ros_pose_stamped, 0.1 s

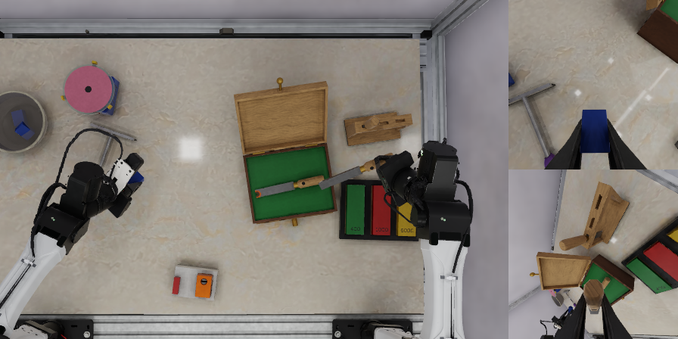R 415 -371 218, 43 26 -86, -73 -46 -51, 20. L 380 184 94, 35 -44 -83, -68 -72 10, 28. Camera 355 -94 1230, 5 -1 -100, 0 -100 1
right_pose: {position: {x: 0.4152, y: -0.3713, z: 0.2178}, orientation: {x: -0.846, y: 0.465, z: -0.131, w: 0.227}}
right_gripper: {position: 0.0197}
left_pose: {position: {x: 0.3795, y: 0.1837, z: 0.0935}, orientation: {x: 0.893, y: -0.340, z: 0.253, w: 0.152}}
left_gripper: {position: 0.0276}

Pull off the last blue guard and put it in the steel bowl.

right_pose: {position: {x: 0.4368, y: -0.3929, z: 0.2571}, orientation: {x: -0.860, y: 0.353, z: -0.241, w: 0.277}}
right_gripper: {position: 0.0000}
left_pose: {position: {x: 0.3964, y: 0.2246, z: 0.1046}, orientation: {x: 0.920, y: -0.282, z: 0.240, w: 0.125}}
left_gripper: {position: 0.0000}
